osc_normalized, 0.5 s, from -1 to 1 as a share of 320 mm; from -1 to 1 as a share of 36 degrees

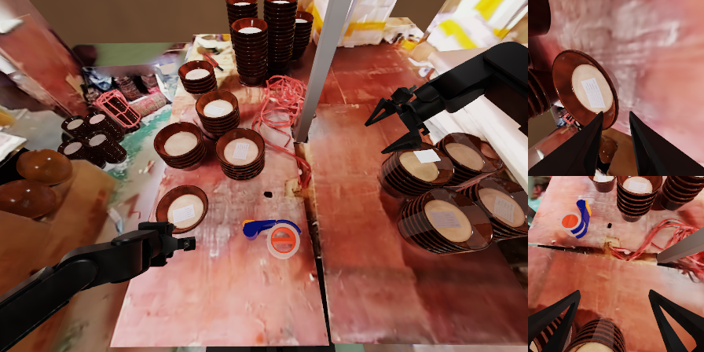R 556 -284 229, -9 60 -79, 99 14 0, 99. L 327 290 76, 44 -2 -90, -90 -2 -44, 38. Base. Camera 217 28 599, 50 0 -87, 0 -100 0

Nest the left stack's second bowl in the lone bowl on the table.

[0.000, 0.000, 0.000, 0.000, 0.000, 0.000, -0.99, 0.311, 0.062, 0.271, 0.039, 0.025, -0.046, 0.23, 0.000, 0.000, 0.001]
